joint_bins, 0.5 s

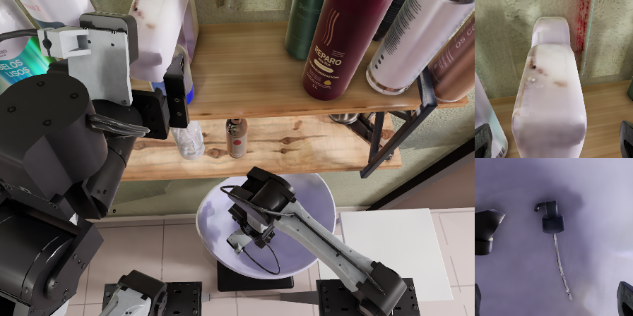R joints 47 185 80 26 6 -87, 237 -5 -390, 21 6 -98, 71 68 20, 97. L joints -23 55 87 -46 -14 -4, 270 161 460, 96 -13 -24, -14 -99 0, 92. Camera 12 50 783, 38 -1 -93, -2 -100 0

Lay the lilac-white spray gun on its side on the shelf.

125 91 76 163 100 140 255 134 136 119 150 134 130 235
